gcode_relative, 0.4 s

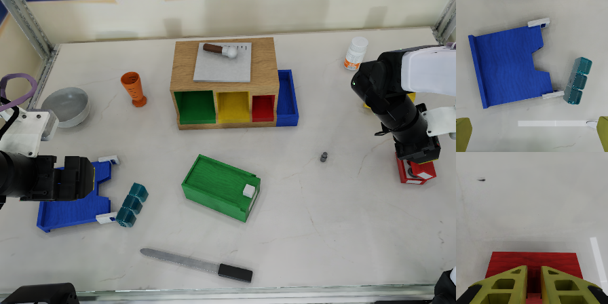R 299 -362 66, -8 -66 -75, -99 12 0, 8. L 199 315 181, 41 3 -91, -1 -100 -4, 93. Camera -41 14 619, 54 4 -84, -1 -100 -5

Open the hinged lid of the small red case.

T1 G91 G1 X-0.9 Y-4.4 Z4.0 A7.4 B-0.9 C-0.3 S0.0
